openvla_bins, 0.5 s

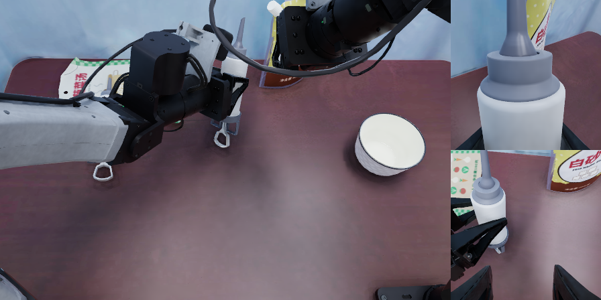R 94 -129 472, -26 3 97, 96 -10 26, 46. L 11 -122 587, 63 -38 68, 77 41 -49, 43. Camera 584, 3 -49 -87

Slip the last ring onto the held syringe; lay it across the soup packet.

131 138 117 128 127 128 123 88 141 139 76 84 111 81
